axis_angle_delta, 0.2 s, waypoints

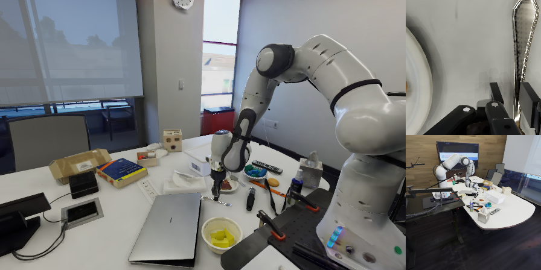R 519 12 25, 0 0 -100, -56 83 0, 22. Camera -87 580 657, 74 -57 -35, -60 -80 3

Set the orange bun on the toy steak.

position: -0.6 -5.8 5.0; rotation: 0.80 0.11 0.59 0.2; gripper: 6.2
